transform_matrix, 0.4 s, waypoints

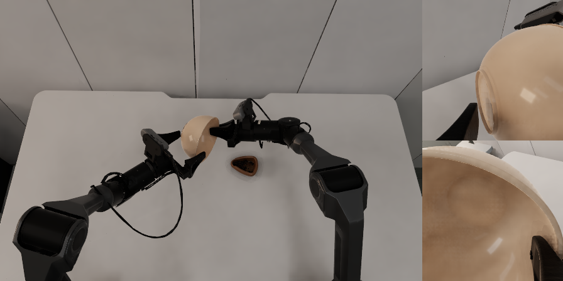R 466 -21 169, 19 93 -30, 78 -33 -54, 5. L 398 52 216, 62 -76 -21, -72 -65 26, 100. Camera 24 14 1043, 42 -3 -91, -2 -100 2
right matrix: 0.601 0.776 0.191 0.466 0.131 -0.332 0.934 -0.021 0.789 -0.536 -0.301 0.169; gripper: 0.005
left matrix: 0.331 -0.716 0.615 0.398 0.010 -0.649 -0.761 0.052 0.944 0.258 -0.208 0.216; gripper: 0.100

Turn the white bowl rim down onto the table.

right matrix: 0.601 0.776 0.193 0.467 0.130 -0.334 0.934 -0.021 0.789 -0.536 -0.301 0.169; gripper: 0.000
left matrix: 0.333 -0.715 0.615 0.399 -0.001 -0.653 -0.758 0.052 0.943 0.251 -0.218 0.213; gripper: 0.040
